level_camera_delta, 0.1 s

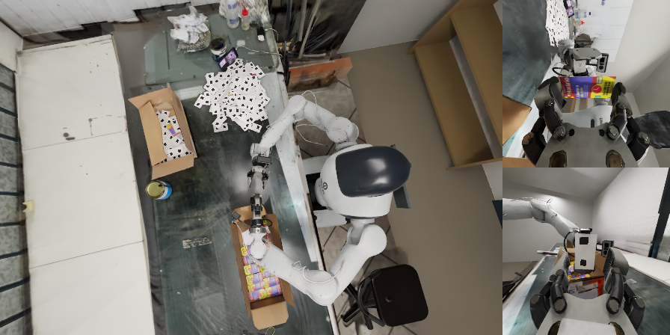R 28 1102 93, -9 -50 -86, -99 -6 14, 66. L 26 1107 48, -3 8 100, 2 -100 8, 90. Camera 1388, 0 99 17, 100 0 0

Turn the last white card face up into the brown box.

R496515511522501496490 L504512460474496498480
